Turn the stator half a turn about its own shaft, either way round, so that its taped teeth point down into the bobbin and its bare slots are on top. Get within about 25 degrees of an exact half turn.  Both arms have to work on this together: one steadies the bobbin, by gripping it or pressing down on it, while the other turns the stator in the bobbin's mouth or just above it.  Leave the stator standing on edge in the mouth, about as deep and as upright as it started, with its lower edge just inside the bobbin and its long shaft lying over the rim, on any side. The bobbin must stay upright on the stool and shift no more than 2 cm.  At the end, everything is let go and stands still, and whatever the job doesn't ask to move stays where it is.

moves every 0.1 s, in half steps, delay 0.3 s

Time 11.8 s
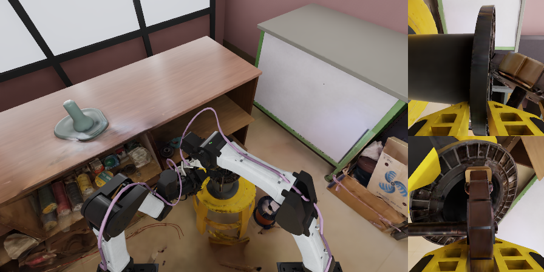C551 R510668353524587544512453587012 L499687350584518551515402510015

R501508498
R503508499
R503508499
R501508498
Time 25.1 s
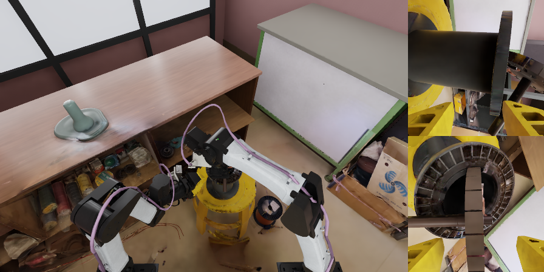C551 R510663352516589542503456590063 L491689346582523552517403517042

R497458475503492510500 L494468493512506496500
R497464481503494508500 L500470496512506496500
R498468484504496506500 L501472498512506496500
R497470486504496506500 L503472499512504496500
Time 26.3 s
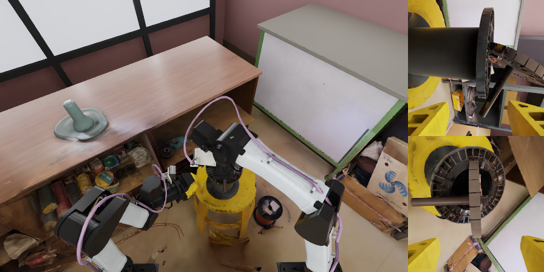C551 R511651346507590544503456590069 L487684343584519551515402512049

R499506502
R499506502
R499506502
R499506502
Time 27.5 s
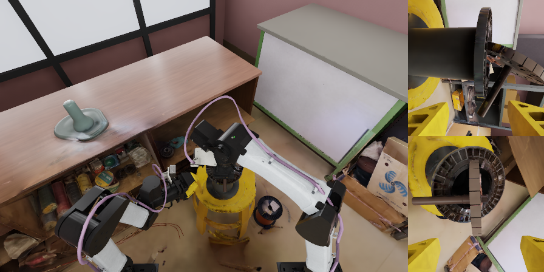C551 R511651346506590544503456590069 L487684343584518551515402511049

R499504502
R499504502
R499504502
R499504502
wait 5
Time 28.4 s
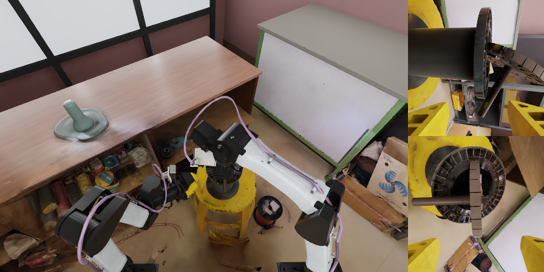C551 R511652346506590543503456590069 L487684343584518551515402511049

done
